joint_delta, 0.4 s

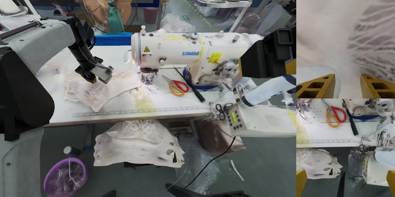R joints -13 76 99 -85 -5 -10, 269 -274 314, 49 0 -87, -2 -100 0, 94. L joints -5 143 133 -72 0 115, 518 183 55, 15 -1 -99, -85 51 -13, 28. Camera 116 -9 459, 55 -9 -83, -9 -99 5

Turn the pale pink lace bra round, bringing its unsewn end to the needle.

L509468582404501509501
